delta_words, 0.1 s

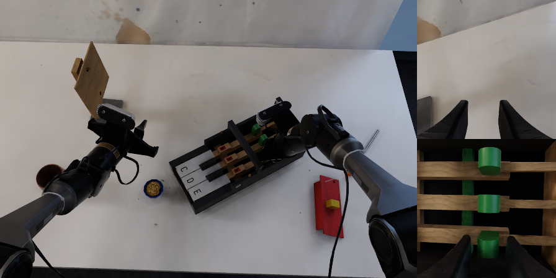R 161 774 372, -22 94 25, 87 8 48, 30. L -175 713 414, 26 49 83, 91 15 -38, 27. Camera 875, 0 89 46, 100 0 0

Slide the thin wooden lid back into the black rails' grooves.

R left 2 up 3 away 4 tipaway 1 open 1 L left 33 up 13 away 7 tipaway 6 ccw 4 tipright 5 close 1
